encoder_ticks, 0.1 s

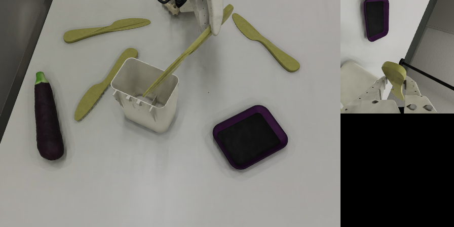R joints -5 -66 49 50 19, 198 18 169, 84 7 -53, 49 32 81, 21. Camera 479 -40 495, -43 0 -90, 2 100 -1
1994,1297,2600,2613,2265,21

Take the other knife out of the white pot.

1950,1250,2729,2575,2521,0
